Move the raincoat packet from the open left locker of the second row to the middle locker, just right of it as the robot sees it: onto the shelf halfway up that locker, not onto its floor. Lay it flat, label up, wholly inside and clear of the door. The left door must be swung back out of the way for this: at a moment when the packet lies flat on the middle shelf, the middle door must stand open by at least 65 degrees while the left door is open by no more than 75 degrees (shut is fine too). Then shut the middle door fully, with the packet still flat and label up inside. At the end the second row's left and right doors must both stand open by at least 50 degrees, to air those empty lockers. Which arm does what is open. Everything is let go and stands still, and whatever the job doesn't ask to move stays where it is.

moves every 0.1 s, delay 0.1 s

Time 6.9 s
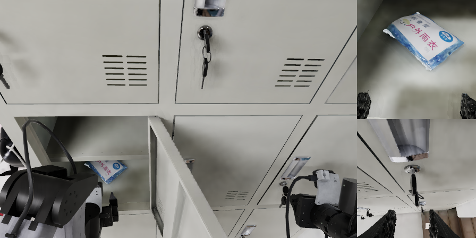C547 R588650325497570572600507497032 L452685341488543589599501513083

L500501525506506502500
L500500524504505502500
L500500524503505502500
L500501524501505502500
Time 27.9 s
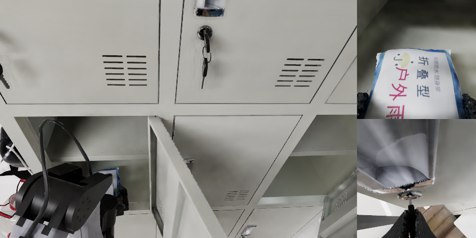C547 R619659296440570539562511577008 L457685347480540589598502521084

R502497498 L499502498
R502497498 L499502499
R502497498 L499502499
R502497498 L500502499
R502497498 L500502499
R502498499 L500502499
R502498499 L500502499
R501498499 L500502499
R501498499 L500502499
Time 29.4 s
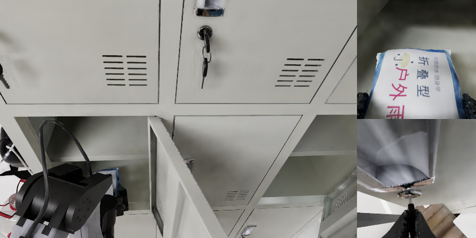C547 R620659295440570538562511578008 L457686347480540589598503521084

R500498500
R500498500
R497498501
R496498502501502503500
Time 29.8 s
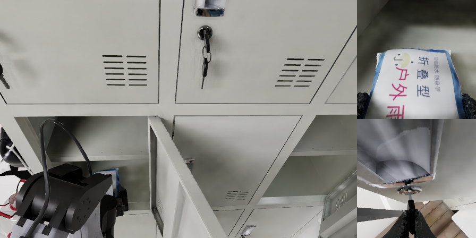C547 R621659295441573536561510579008 L457686347480540589598503521084

R496498502501502503500
R496498502501502503520 L502492487500499500500
R496498502501502503521 L504485475499497499500
R490500505502504508513 L504482475500497499500
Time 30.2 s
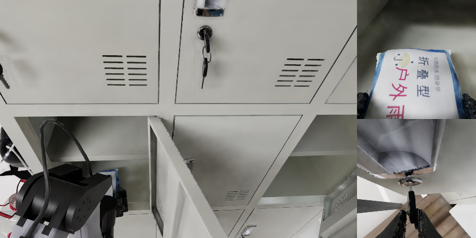C547 R624658294447578533558506581021 L456687344479542588598504521084

R486498497500507514500 L508471482503497498500
R491489491498509515500 L511458494508496496500
R499478486497510513500 L510452493509495495500
R500480491499509511500 L509459498509496496500
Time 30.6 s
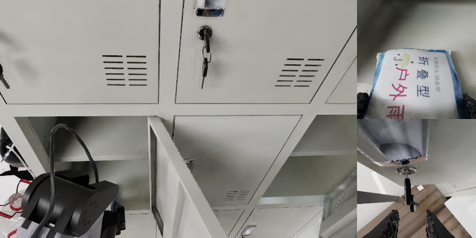C547 R627655292449580532560506580027 L456686332476547585597508523084

R496472492501508508500 L507462496507496496500
R490467491501506507500 L506463492506495496500
R489461487500506505500 L507459487505495496500
R487472490500506507500 L507465493505496496500
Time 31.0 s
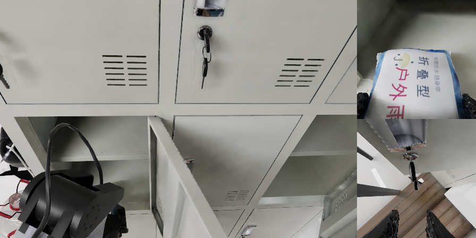C547 R632645288455584531563505578027 L458679328474546585596507525084

R484466486499505506500 L507459491505495497500
R482459482498505505500 L506453487503494497500
R479445480498505503500 L506441483502494498500
R476437482499504502500 L506438484501494498500
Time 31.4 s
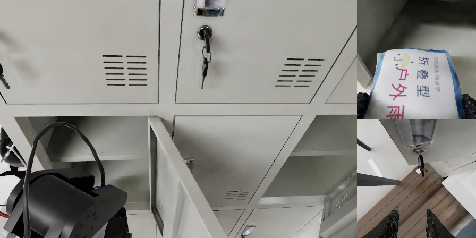C547 R632632282463588529564502577027 L460667323473544586596504528084

R470437487500502504500 L502441485500494499500
R466439490500501506500 L498446481497494500500
R460441494501500508500 L495450477495496502500
R456442498503499509500 L493453475494497503500
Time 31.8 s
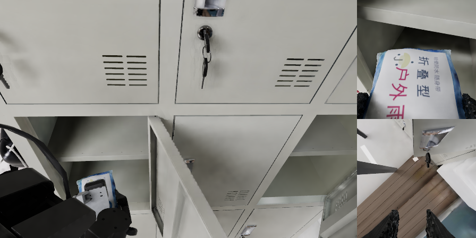C547 R628610276474593526564496577027 L463646321472540587595498531084

R448447504506501505500 L490455474493499504500
R441452509509503502500 L489456472493500505500
R435467512508505507500 L488463473492501506500
R436480513505507514500 L489471474492502506500
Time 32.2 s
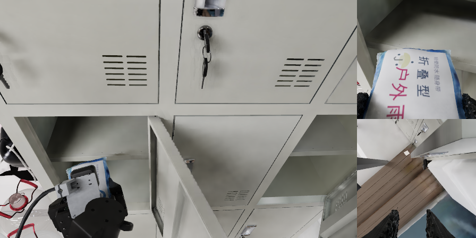C547 R617591275488594531558482579027 L463626317473538588595496531084

R439493516502508521500 L489478476491503507500
R454502514500508523500 L492490481491502506500
R452508514498507527500 L493485483493504505500
R448511516497505530500 L494478484494505504500
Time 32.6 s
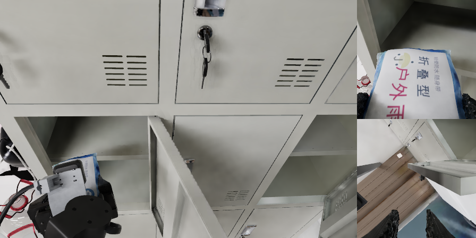C547 R604585277491593535558477578027 L460617312472540587595499531084

R439512519497502532500 L495465485497507503500
R450509516497503529500 L498470489498506502500
R450507516499505526500 L497471490497508503500
R448507519499506525500 L494472488495509503500
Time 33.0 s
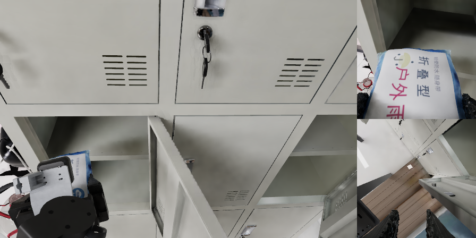C547 R593587280479592532558485580027 L458608308475539589596499528084

R442509522500505524500 L491464486496510503500
R457506524502507521500 L495468490498509502500
R460505530503509519500 L495470489498510502500
R458505534504509518500 L493473487496512503500
